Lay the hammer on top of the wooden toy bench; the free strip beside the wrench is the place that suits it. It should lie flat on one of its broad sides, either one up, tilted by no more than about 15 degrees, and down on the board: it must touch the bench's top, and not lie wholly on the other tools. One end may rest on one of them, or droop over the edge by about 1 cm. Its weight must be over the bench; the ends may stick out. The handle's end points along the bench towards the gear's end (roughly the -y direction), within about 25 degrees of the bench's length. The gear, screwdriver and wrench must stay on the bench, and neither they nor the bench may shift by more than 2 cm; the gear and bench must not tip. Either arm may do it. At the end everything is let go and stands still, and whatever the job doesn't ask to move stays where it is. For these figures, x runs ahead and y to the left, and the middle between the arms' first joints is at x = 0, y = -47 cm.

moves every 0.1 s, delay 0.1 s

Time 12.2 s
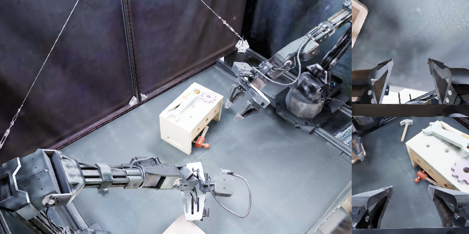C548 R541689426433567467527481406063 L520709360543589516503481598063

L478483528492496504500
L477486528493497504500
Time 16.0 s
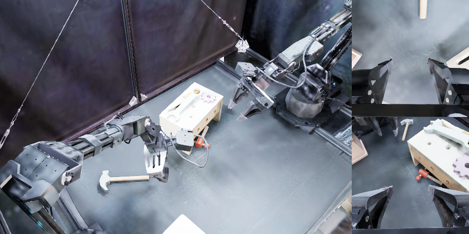C548 R544688425433566467526480406063 L489707383528596500498500600063

R509501497 L472508499499498501500
R511502498 L468509499
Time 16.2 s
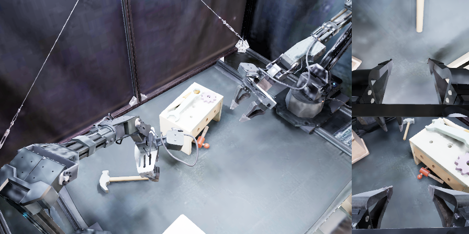C548 R545688424433566467526480406063 L483708384528596501497500600063

R513501497 L459511501499498502500
R510501497 L471508499
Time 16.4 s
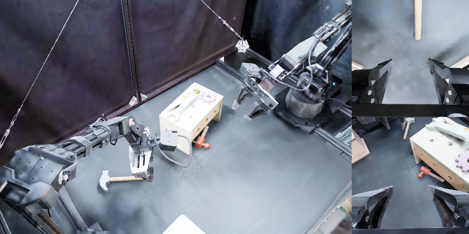C548 R547688424433566467526480406063 L478709385527596501497500600063

R509501498 L472509498
R510502499 L468511498
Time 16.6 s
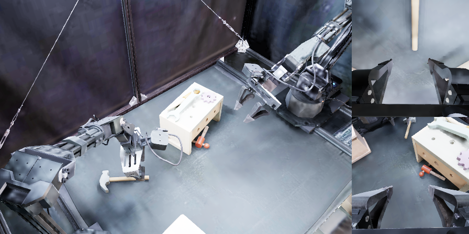C548 R549688423433566467526480406063 L473711386526596501496500600063

R511503498 L462512499498498501500
R509502498 L471511497497498501500
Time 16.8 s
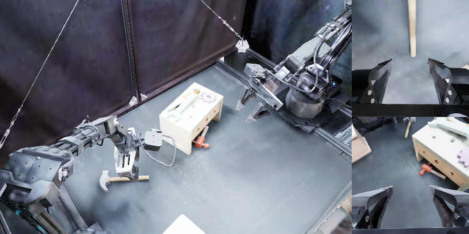C548 R550688423433566467526480406063 L467712387526596502497499600063

R507502499 L478512495497498501500
R505502500 L481514494497499501500
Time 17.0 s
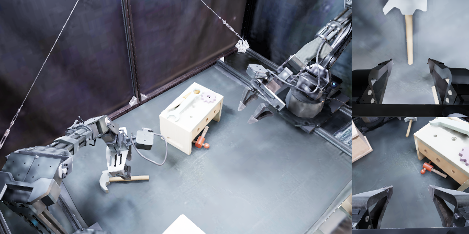C548 R551688422433566467526480406063 L462713388526597502495499600063

R505503500 L482514494497500501500
R504503500 L485513494497500501500
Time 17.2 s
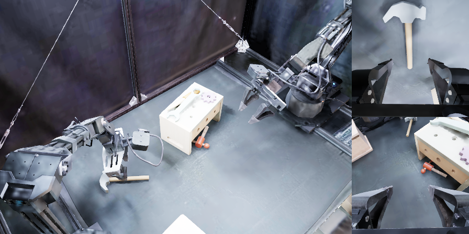C548 R552688422433566467526480406063 L459714388525597502495499600063

R504503500 L488512494
R504502500 L491511493
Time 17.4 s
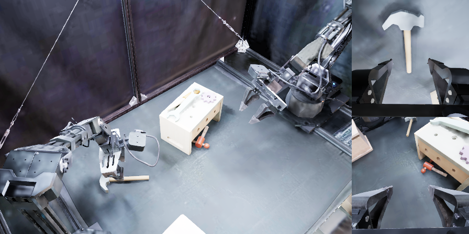C548 R552688422433566467526480406063 L456715389525597502495499600063

R503501500 L491510493
R504502500 L492510493
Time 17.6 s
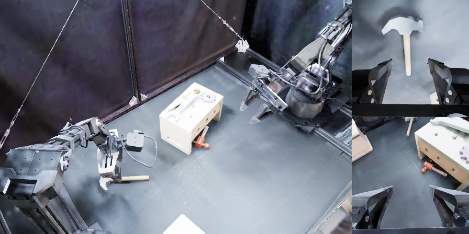C548 R553688422433566467526480406063 L455716389525597502495499600063

R503503500 L492510493
R503503500 L493509493
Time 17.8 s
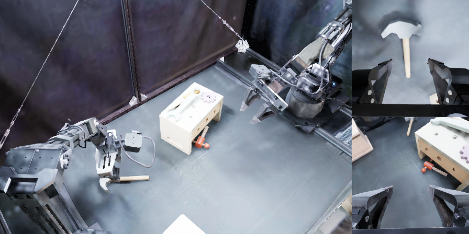C548 R553688422433566467526480406063 L453717389525597502495499600063

R502502500 L496508493
R502502500 L498507492
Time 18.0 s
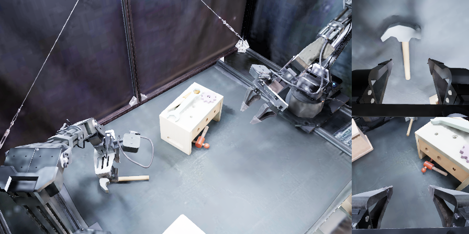C548 R553688422433566467526480406063 L452717390525597502495499600063

R502503501 L500506492
R502503501 L500505492
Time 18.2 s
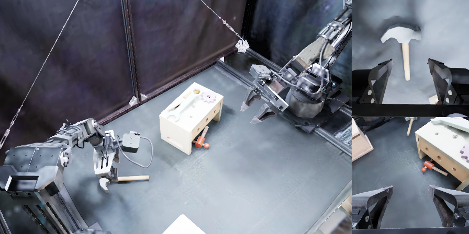C548 R553688422433566467526480406063 L452718390525597502495499600063

R501501500 L500506492
L500505492
